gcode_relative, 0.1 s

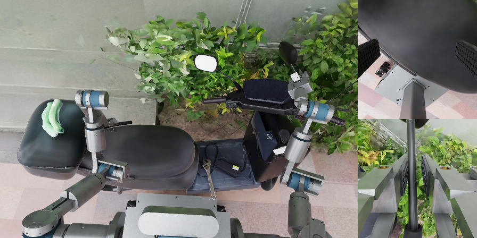R 753 -546 1121, 83 -33 -46, 10 -71 70, 15. L 460 369 915, 1 0 -100, 66 -75 0, 92. Camera 18 3 1984, 47 1 -89, 5 -100 2

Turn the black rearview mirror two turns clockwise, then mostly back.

T1 G91 G1 X1.1 Y-5.6 Z-0.5 A3.4 B-0.8 C-1.9 S14.2
